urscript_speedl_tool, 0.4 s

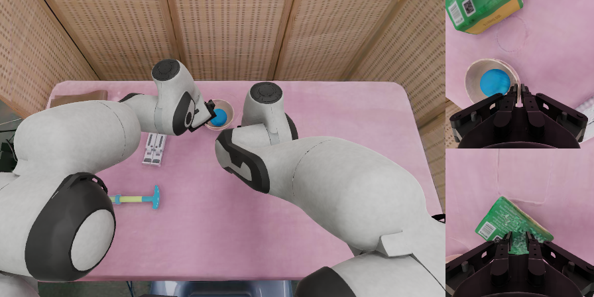R 89 796 320, -1 100 -2, 0 -2 -100, 26. L -73 808 442, 19 98 11, -84 22 -50, 7. Camera 864, -1 92 38, 100 1 0

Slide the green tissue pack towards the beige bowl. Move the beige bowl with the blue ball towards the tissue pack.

speedl(in_tool([0.000, -0.001, -0.001, 0.00, 0.00, 0.00]), a=5) # right
rq_move(177) # right
speedl(in_tool([0.009, 0.005, -0.023, 0.00, 0.00, 0.00]), a=5) # left
rq_move(255) # left
